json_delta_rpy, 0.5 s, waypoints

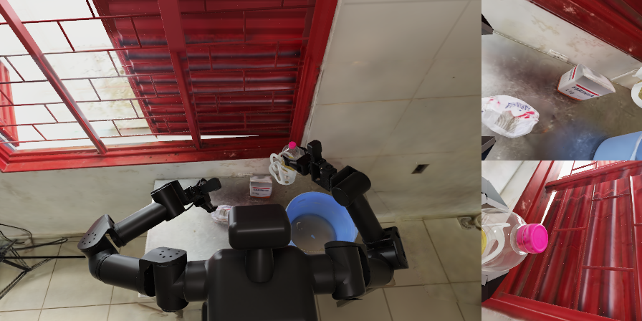R 523 -184 396, 79 50 -35, 53 -85 0, 65. L 429 156 235, 41 -45 -79, -90 -33 -28, 107. Camera -173 47 1392, 56 -2 -83, -5 -100 -1

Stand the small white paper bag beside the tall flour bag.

{"right": {"position": {"x": -2.4, "y": -150.1, "z": -12.9}, "rotation": {"roll": -0.1, "pitch": -0.7, "yaw": -5.7}, "grip": 0.22}, "left": {"position": {"x": -20.3, "y": -8.3, "z": -20.7}, "rotation": {"roll": 11.2, "pitch": 0.7, "yaw": -8.2}}}
